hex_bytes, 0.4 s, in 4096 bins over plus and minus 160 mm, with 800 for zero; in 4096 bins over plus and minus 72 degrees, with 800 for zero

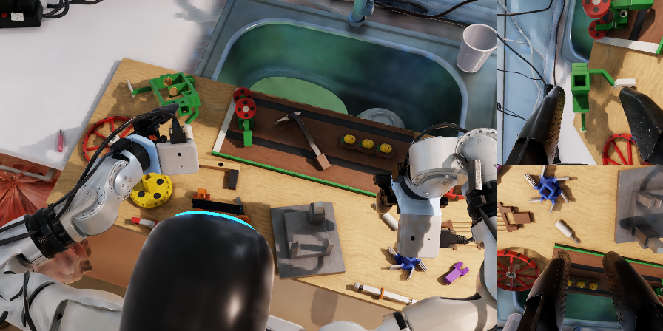R 208 713 315, -4 99 11, -100 -4 2, 31. L -118 741 473, 43 43 79, 8 86 -51, 50. Camera 860, 0 88 47, 100 0 0

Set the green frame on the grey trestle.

8008008008008008009878008088048077FE7F75A7
